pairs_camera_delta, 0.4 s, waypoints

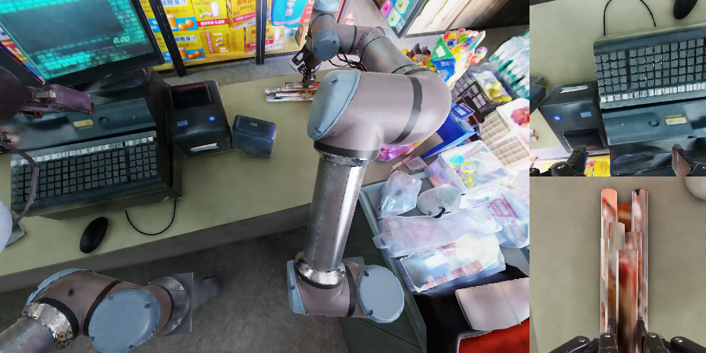R 173 -398 924, -4 39 92, 8 92 -38, 22. L -369 -123 403, -6 -10 99, -100 6 -6, 87. Camera 761, 4 -39 -92

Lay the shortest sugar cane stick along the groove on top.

R: position x=+0 y=+4 z=+11 rotation rx=+0.0 ry=+0.0 rz=+0.1 grip=-22 | L: grip=+1
